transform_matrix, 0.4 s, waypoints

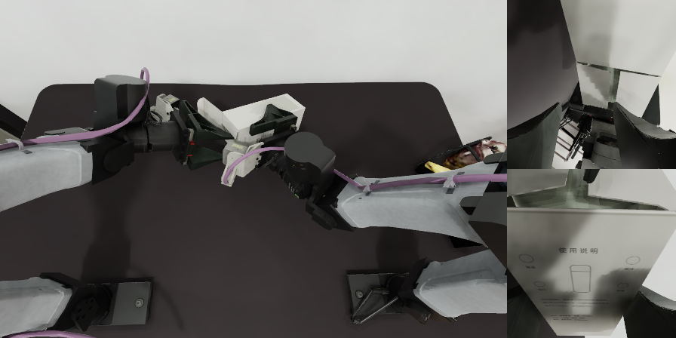R 360 -45 112, 84 49 -23, 32 -10 94, 66. L 295 54 124, 32 -81 -49, 41 -35 84, 51. Camera 55 4 557, 39 -3 -92, -3 -100 2
right matrix: -0.441 0.317 0.839 0.360 0.864 -0.101 0.493 -0.045 0.242 0.943 -0.230 0.112; gripper: 0.066
left matrix: 0.853 0.414 0.318 0.295 0.470 -0.345 -0.813 0.054 -0.226 0.842 -0.489 0.124; gripper: 0.051

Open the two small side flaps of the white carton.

right matrix: -0.450 0.320 0.834 0.358 0.859 -0.101 0.502 -0.041 0.245 0.942 -0.230 0.113; gripper: 0.061
left matrix: 0.839 0.436 0.325 0.298 0.493 -0.359 -0.792 0.054 -0.229 0.825 -0.516 0.114; gripper: 0.050
